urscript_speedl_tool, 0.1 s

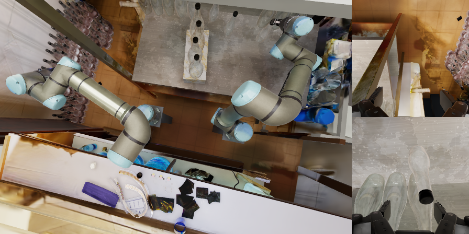R 531 1024 620, 11 82 57, -97 -4 25, 69. L -648 854 311, 11 87 48, -98 0 22, 88. Camera 1282, -10 99 6, 100 10 0

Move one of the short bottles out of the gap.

speedl(in_tool([0.019, 0.027, 0.002, 0.09, 0.03, -0.05]), a=5) # right
rq_move(49) # right
speedl(in_tool([0.000, 0.000, 0.000, 0.00, 0.00, 0.00]), a=5) # left
rq_move(0) # left
